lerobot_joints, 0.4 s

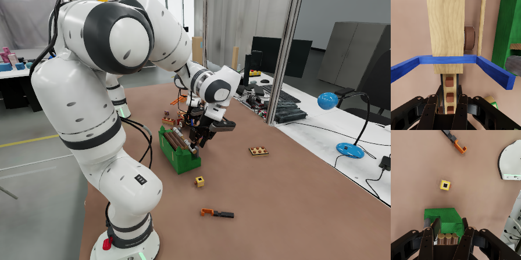R joints 32 -10 -3 -140 15 114 96, 310 -292 201, -36 10 -93, -91 -26 32, 50. L joints -37 32 -12 -104 11 128 26, 424 76 77, -5 8 -100, -98 -18 4, 32. Camera 53 -936 716, 30 79 -53, 93 -36 0
{"right_j1.pos": 31.6, "right_j2.pos": -10.0, "right_j3.pos": -3.3, "right_j4.pos": -139.9, "right_j5.pos": 15.2, "right_j6.pos": 113.9, "right_j7.pos": 96.3, "right_grip.pos": 57, "left_j1.pos": -37.3, "left_j2.pos": 31.6, "left_j3.pos": -12.1, "left_j4.pos": -104.1, "left_j5.pos": 10.5, "left_j6.pos": 128.4, "left_j7.pos": 25.6, "left_grip.pos": 36}

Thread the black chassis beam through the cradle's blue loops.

{"right_j1.pos": 31.6, "right_j2.pos": -10.0, "right_j3.pos": -3.3, "right_j4.pos": -139.9, "right_j5.pos": 15.2, "right_j6.pos": 113.9, "right_j7.pos": 96.3, "right_grip.pos": 57, "left_j1.pos": -36.9, "left_j2.pos": 32.5, "left_j3.pos": -11.2, "left_j4.pos": -99.5, "left_j5.pos": 11.1, "left_j6.pos": 122.2, "left_j7.pos": 27.0, "left_grip.pos": 0}
